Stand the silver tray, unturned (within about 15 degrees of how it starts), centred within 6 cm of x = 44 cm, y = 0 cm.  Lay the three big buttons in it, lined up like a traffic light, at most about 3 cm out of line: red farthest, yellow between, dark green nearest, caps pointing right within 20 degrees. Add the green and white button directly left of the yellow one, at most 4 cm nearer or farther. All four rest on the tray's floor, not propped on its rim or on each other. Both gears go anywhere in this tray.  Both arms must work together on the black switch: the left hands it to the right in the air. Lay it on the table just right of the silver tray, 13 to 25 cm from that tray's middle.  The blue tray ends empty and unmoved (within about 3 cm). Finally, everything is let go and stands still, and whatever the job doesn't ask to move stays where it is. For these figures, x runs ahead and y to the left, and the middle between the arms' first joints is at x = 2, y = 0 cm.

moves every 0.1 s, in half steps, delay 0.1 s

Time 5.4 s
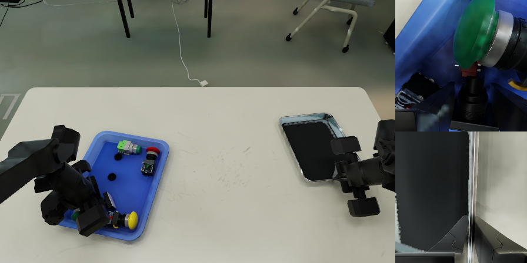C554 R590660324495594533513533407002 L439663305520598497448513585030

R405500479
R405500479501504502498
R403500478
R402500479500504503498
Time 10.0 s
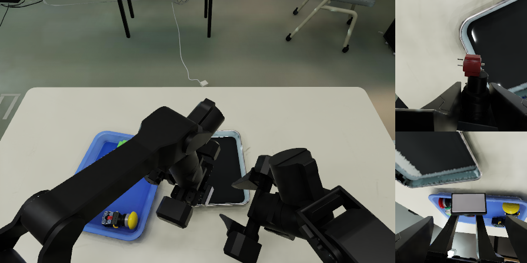C554 R515629297445572542459521411061 L501640305518598499540493591019

L504498499
hold
hold
hold
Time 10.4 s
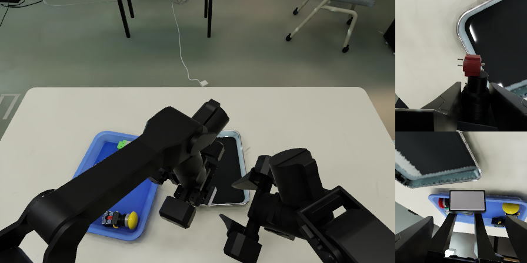C554 R515629297445572543459521411061 L502640305518598499541493591019

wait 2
R489510508
R476518515
R463532524
R454542532
R465538527
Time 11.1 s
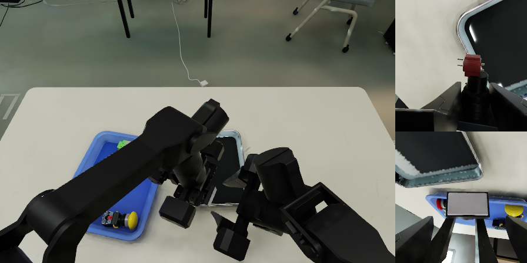C554 R509633301445572542460521411061 L502640305518598499541493591019

R478526518
R490512507
R497506502
hold
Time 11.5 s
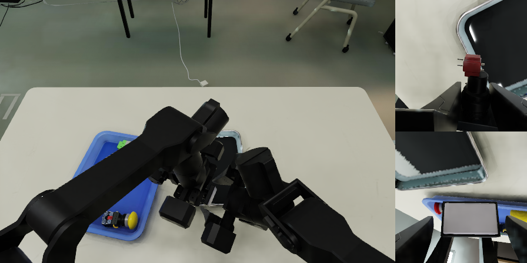C554 R505637304445572542460521411061 L502640305518598499541493591019

hold
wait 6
R500500500498500501460
R500500500498500501460
R501498502500500500460
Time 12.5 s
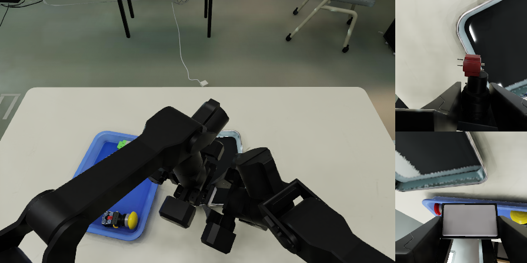C554 R506638304445572542459521411044 L502640305518598499541493591019

R500500500500500500460
R499500498500500500460
R500500500500500500460
hold
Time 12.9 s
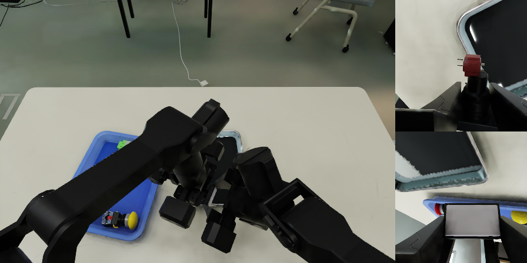C554 R506638304445572542459521411041 L502640305518598499542493591019

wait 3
L500500500500500500514
L500500500500500500510
L500500500500500500509
L500500500498500501495
hold
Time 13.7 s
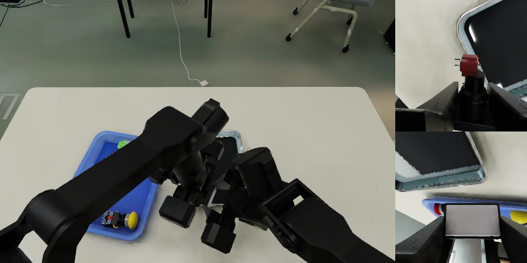C554 R505638304445572542459521411041 L502640305518598500541493591027

hold
hold
hold
R513502505498506501490 L496486501
R526504513496512501490 L493472500
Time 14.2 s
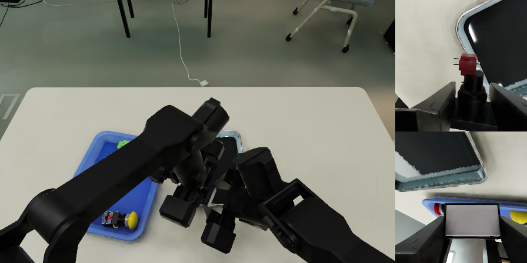C554 R506638304445572542459521411041 L502640305518598499541493591029

R561512531491526501490 L468456513498486501500
R587514544490536502490 L445446526495470503500
R610518555489544505490 L415480550490444507500
R616520557489548508490 L399518564490426510500
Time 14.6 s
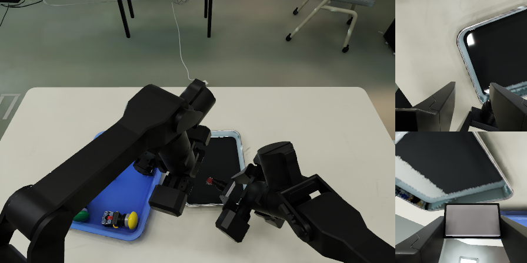C554 R519640310453574548442515420041 L494631309517599499528496596029

R622520558490552510490 L390540573488418511500
R620520560493552510490 L390538573490418510500
R618522559495550511490 L390536573493418510500
R616524557498548511490 L391534572495418511500
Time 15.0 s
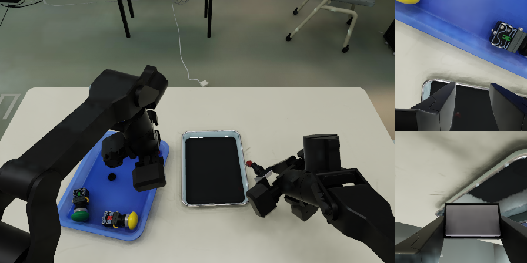C554 R543645322467575558417506445041 L472638323510600499473503596029

R587542544500536510490 L393534571495420511504
R556564531500524507490 L396532568497424510500
R522570514501510504490 L413528557497436507500
R508560504 L429522545499448506500
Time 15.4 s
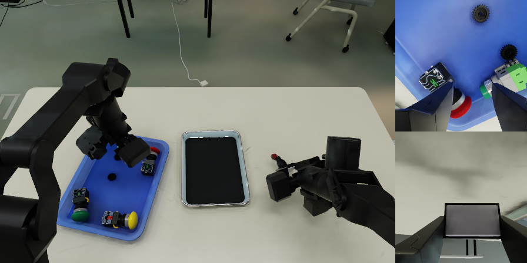C554 R558654329477574564406501465041 L451645337502600500427502568033

R500542500 L455514530500466503500
R500524500 L469510519500478503500
R498508501 L489504508500490503500
R500504500
